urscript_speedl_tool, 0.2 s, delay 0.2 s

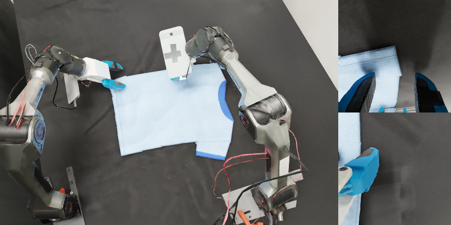R 6 927 495, -38 89 23, -16 -31 94, 56. L -189 928 461, 48 86 19, -19 -11 98, 55. Camera 952, -1 94 33, 100 1 0

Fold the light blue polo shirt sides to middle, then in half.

speedl(in_tool([-0.017, 0.016, -0.030, 0.01, -0.05, 0.05]), a=5) # right
rq_move(148) # right
speedl(in_tool([-0.005, -0.006, -0.031, 0.04, 0.08, 0.03]), a=5) # left
rq_move(152) # left
